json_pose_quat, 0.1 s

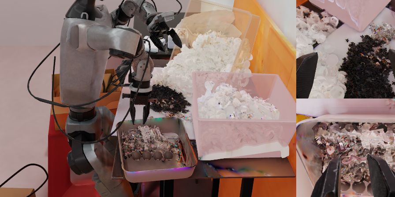R 151 -190 63, -7 -14 -99, 99 12 -9, 24. L 258 119 170, 52 -67 -53, -78 -62 2, 70. Camera 189 -1215 698, -1 88 -48, 100 1 0
{"right": {"position": [0.151, -0.190, 0.063], "rotation": [0.017, 0.659, 0.748, -0.076], "gripper": 0.024}, "left": {"position": [0.258, 0.119, 0.170], "rotation": [0.219, 0.788, -0.377, 0.435], "gripper": 0.070}}

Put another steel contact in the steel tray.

{"right": {"position": [0.154, -0.198, 0.048], "rotation": [0.040, 0.649, 0.755, -0.087], "gripper": 0.000}, "left": {"rotation": [0.219, 0.788, -0.377, 0.434], "gripper": 0.071}}
